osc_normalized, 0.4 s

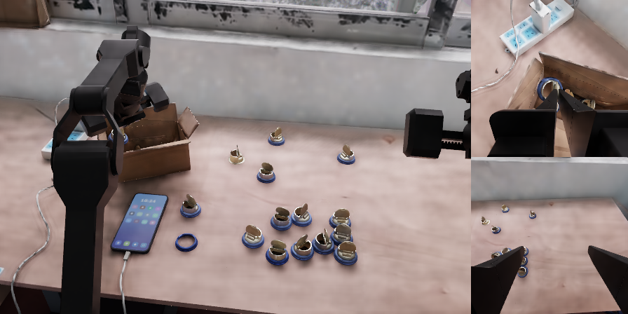R 350 -230 279, 77 0 -64, 0 -100 1, 85. L 543 391 127, 37 41 -83, 76 -65 1, 1. Camera -197 -1 623, 79 14 -59, 18 -98 0

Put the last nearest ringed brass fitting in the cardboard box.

[0.000, 0.000, 0.000, 0.000, 0.000, 0.000, -0.99, 0.016, 0.015, -0.133, -0.024, 0.021, 0.083, 1.00]
